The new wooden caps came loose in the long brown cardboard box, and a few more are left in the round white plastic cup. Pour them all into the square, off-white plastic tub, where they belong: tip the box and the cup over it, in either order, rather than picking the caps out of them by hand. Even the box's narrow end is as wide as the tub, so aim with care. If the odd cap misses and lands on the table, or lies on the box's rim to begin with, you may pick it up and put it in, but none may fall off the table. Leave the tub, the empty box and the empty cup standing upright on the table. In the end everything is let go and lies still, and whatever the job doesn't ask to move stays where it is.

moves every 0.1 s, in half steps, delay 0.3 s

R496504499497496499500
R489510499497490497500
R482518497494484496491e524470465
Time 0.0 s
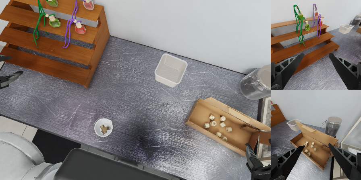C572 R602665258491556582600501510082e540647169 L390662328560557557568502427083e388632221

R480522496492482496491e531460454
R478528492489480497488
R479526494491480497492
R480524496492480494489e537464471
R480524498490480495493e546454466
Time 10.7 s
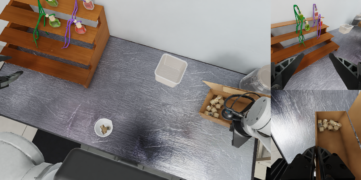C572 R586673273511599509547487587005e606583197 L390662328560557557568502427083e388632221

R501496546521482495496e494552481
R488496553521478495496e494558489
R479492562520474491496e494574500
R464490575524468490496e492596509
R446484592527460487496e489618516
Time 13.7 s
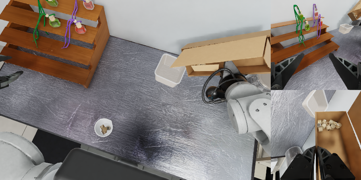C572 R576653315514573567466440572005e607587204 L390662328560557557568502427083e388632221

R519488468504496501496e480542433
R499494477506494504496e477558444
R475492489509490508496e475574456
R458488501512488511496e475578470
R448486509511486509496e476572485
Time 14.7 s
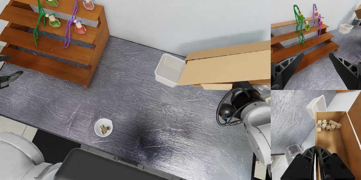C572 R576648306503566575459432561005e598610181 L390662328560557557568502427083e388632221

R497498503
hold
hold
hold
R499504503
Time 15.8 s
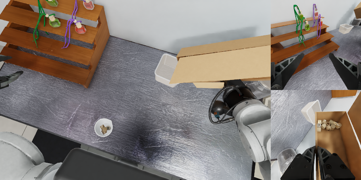C572 R570648310499562578459429556005e597615184 L390662328560557557568502427083e388632221

R488514521506502500496
R490514520506504500496
R488514521506504500496
R488514521506502500496
R488516521506502500496
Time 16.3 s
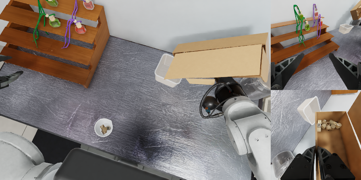C572 R568652315502559581459427554005e597618188 L390662328560557557568502427083e388632221

R491516522506502500496
R488516521506502500496
R490514520506504498496
R490516520508502497496
R492518520510502499496
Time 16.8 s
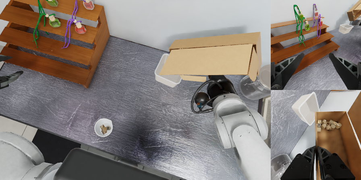C572 R565656320504554584459424551005e594626192 L390662328560557557568502427083e388632221

R494520519510502499496
R493524517511500496496
R495524516513498496496
R496528514513498496496
R499528511515498495496
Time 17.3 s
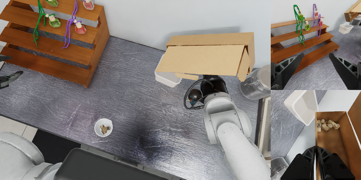C572 R563659326507546589458421544005e590632194 L390662328560557557568502427083e388632221

R499520504509498497496
R499520503513496494496
R496514508525492487496
R496524499524490484496
R496520495523488482496
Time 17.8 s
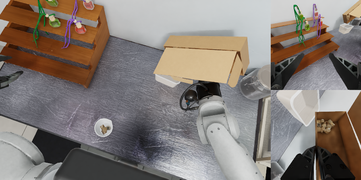C572 R563663329507534594452418532005e587635193 L390662328560557557568502427083e388632221

R496510495524486484496
R498510494522488484496
R496506495521488482496
R494506496521486480496
R494504496521486480496
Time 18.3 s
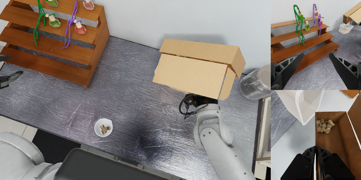C572 R561665330499510600438422507005e585637191 L390662328560557557568502427083e388632221

R495502497519488481496
R491500499518486479496
R489498499518486479496
R496500501511492488496
R496500499509492491496
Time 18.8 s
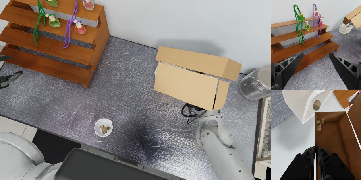C572 R558665328486492599426435484005e584638192 L390662328560557557568502427083e388632221

R493494498513488487496
R496498499510490486496
R496498501511492488496
R494496500511492488496
R494498500509492489496
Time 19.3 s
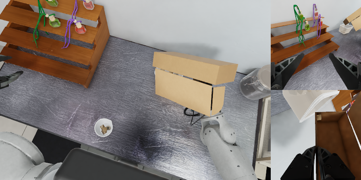C572 R556664328474483595421448469005e584639195 L390662328560557557568502427083e388632221

R496496499508492491496
R496496499508492491496
R495496497509492489496
R493496498509490489496
R494496500509490489496
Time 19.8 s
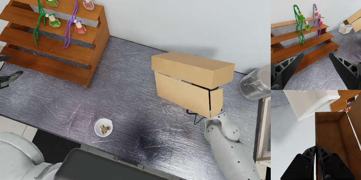C572 R554663328465479591419458459005e584640198 L390662328560557557568502427083e388632221

R494496500509492491496
R494496500508492491496
R497498499504494494496
hold
hold
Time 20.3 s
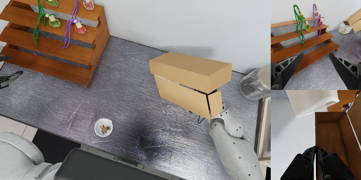C572 R552662327455476586419470449005e585640201 L390662328560557557568502427083e388632221

hold
hold
R507500496495508510496
R513500489491514518496
R515500480489516523496
R518500479488518527496
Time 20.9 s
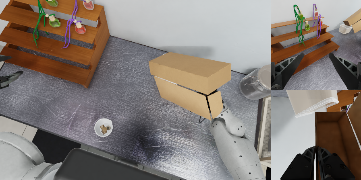C572 R553662327455475586419471449005e585640201 L390662328560557557568502427083e388632221

R518502477487518530496
R515502476484516528496
R515502474484516528496
R513504475484516528496
R511506475484514528496
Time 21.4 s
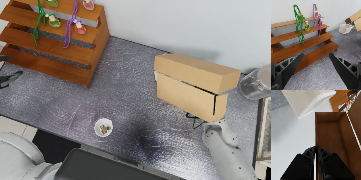C572 R558662323474477594422448466005e584638193 L390662328560557557568502427083e388632221

R513504475484514528496
R513506475484514528496
R510506473484512528496
R511506475482512529496
R511506475482510529496
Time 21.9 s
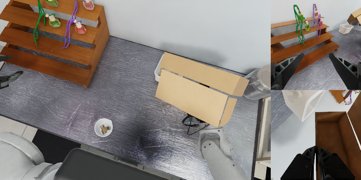C572 R562664318493487599435425485005e584634184 L390662328560557557568502427083e388632221

R508506474482510529496
R508510474480510528496
R506508475480508528496
R506506475482508527496
R506508475482506527496
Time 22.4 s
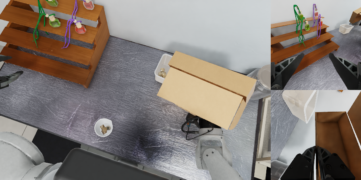C572 R566666311505503600457410505005e586629178 L390662328560557557568502427083e388632221

R506510475482506527496
R507508477479506526496
R504508475479504526496
R504506475480504523496
R506510475479504524496
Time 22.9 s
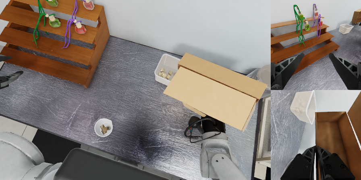C572 R568669305510523597482405524005e589621174 L390662328560557557568502427083e388632221

R504510475479502524496
R506508475480502523496
R506510475480502523496
R506510475478502522496
R507510477478500522496
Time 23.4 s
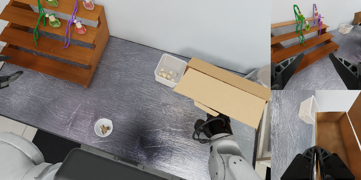C572 R570672299506543590505410543005e592611172 L390662328560557557568502427083e388632221

R505508477480500522496
R509510476480502522496
R509512476480502522496
R511512477481500519496
R511512477479500518496
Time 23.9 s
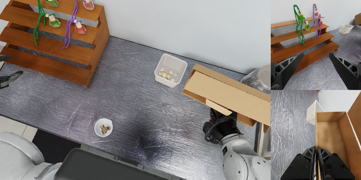C572 R571676292496560580524423559005e591606168 L390662328560557557568502427083e388632221

R511512477479502518496
R509512478480502517496
R510512480480502517496
R510512480480502517496
R510512480480502517496
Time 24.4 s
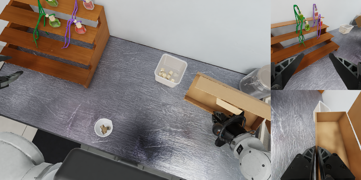C572 R573680286484573567537442572005e590606167 L390662328560557557568502427083e388632221

R509512478480500515496
R510512480480500515496
R510514480482500515496
R510516480482500515496
R507516477480500515496
